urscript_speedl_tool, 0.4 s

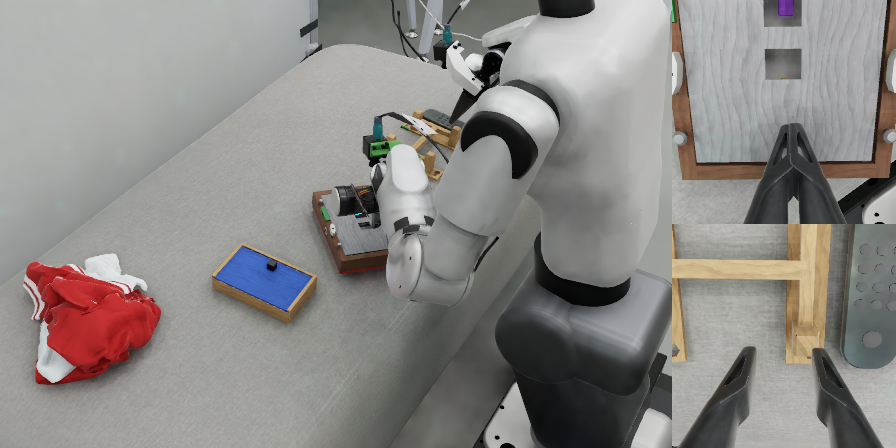R 210 835 1301, -37 90 21, 53 2 85, 25. L 66 840 1021, -17 90 41, 96 5 29, 0. Camera 895, 0 64 77, 100 -1 0

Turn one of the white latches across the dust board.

speedl(in_tool([-0.039, 0.024, 0.070, 0.00, -0.01, 0.00]), a=5) # right
rq_move(94) # right
speedl(in_tool([0.016, 0.135, 0.033, 0.03, 0.01, 0.00]), a=5) # left
rq_move(255) # left
